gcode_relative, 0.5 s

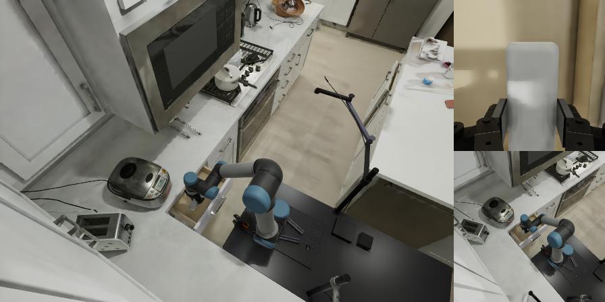R 473 141 -42, 0 0 -100, -100 2 0, 37. Camera -21 605 1434, 29 -49 -82, -86 -50 0

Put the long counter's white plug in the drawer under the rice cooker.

G91 G1 X0.2 Y-1.9 Z-53.4 A0.0 B0.0 C0.0 S0.4
